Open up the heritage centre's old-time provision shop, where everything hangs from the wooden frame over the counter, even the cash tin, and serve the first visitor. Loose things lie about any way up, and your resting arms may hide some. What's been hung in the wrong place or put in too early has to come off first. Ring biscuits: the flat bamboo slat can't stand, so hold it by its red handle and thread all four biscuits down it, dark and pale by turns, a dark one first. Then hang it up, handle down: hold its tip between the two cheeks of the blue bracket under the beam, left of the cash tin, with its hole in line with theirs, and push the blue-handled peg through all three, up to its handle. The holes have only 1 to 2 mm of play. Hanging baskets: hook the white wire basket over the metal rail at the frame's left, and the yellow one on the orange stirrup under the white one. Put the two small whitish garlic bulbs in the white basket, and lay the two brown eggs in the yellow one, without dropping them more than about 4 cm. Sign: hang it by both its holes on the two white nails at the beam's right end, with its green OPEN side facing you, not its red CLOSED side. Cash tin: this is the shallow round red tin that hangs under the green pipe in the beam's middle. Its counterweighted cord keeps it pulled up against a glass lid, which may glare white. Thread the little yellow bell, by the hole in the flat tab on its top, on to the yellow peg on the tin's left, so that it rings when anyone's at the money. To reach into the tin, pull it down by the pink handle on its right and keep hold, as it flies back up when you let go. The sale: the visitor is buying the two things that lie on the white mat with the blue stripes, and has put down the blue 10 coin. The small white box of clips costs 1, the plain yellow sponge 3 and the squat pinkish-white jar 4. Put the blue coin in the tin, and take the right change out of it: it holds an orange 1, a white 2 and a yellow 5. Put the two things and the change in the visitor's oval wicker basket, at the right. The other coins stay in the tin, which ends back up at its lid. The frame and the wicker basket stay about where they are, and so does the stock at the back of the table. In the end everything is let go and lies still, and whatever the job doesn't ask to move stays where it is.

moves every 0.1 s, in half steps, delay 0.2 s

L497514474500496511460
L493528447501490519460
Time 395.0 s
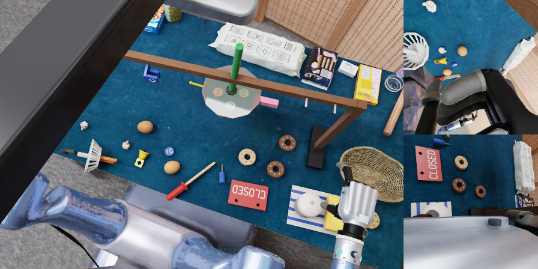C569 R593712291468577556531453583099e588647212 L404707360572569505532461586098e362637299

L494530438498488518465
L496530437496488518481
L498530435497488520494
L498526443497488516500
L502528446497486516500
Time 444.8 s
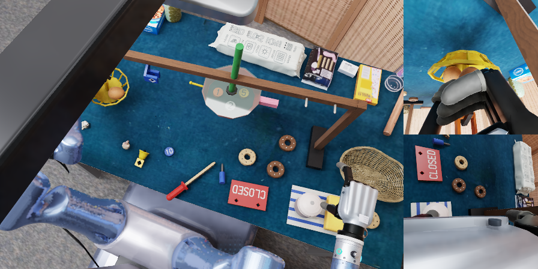C569 R593712291468577556531453583099e588647212 L417731381556577532463488592039e374675314

L506514500
L506514498
L506512498
L503508501
L503502501500502500521
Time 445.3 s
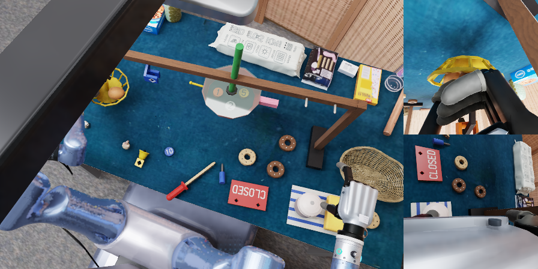C569 R593712291468577556531453583099e588647212 L417735381555577533463487592039e376678314

L502500499502502499521
L500498500502500499515
L499502498498500501505
hold
hold
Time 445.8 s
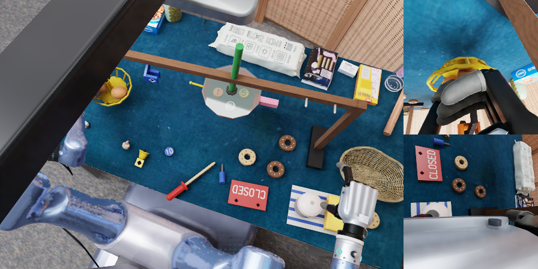C569 R593712291468577556531453583099e588647212 L418736381556576533464487592047e376679313

hold
hold
hold
hold
hold
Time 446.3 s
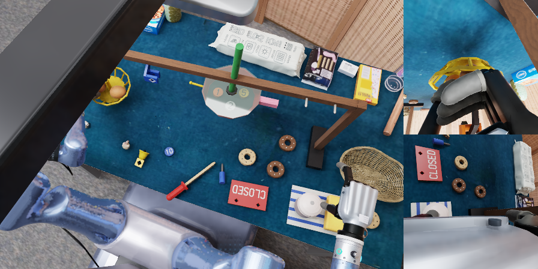C569 R593712291468577556531453583099e588647212 L418736380556577532464487592047e376679313

hold
hold
hold
hold
hold
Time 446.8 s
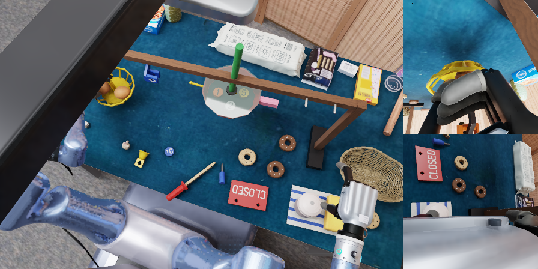C569 R593712291468577556531453583099e588647212 L418736380556577532464487592047e376678313

hold
hold
hold
L477470478
L455442459503500501500
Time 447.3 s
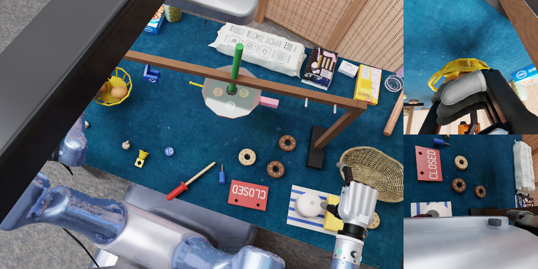C569 R593712291468577556531453583099e588647212 L418736380556577532464487592047e375678313

L442460447507500512500
L449496442506502521500
L455512446503502520500
L459518445502504518500
L457524441501506519500
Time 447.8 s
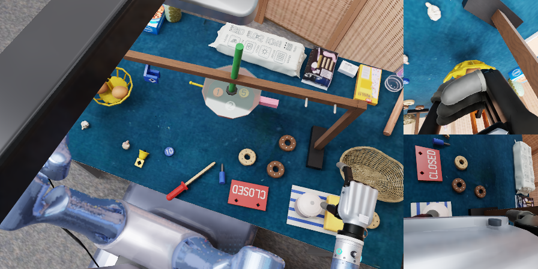C569 R593712291468577556531453583099e588647212 L408728371549580535467479592047e369673306

L457530441497506520500
L469540445492512518500
L481552447488516515500
L486550456487516511500
L489552483487516511500
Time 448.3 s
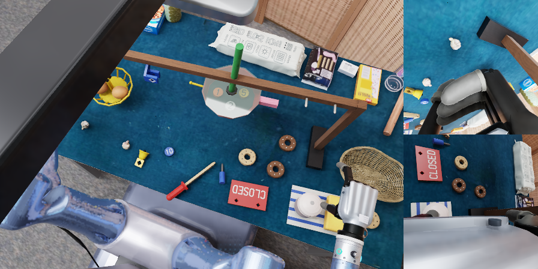C569 R593712291468577556531453583099e588647212 L400734358539587530479476595047e365673299

L491552503487518511500
L495548510489516510500
L496528506495510508500
L500522506493512505500
L503524508490516502500
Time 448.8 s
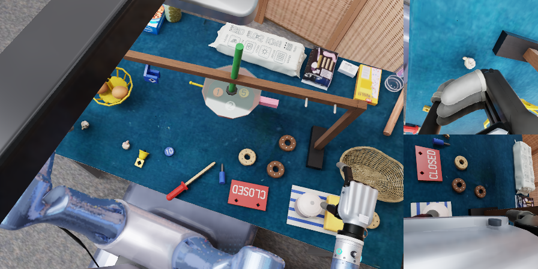C569 R593712291468577556531453583099e588647212 L398746355535592517493485599047e364670300

L502522510489516504500
L500518506491512503500
L503512503494510500500
L503514501494512500500
L505512502492512501500
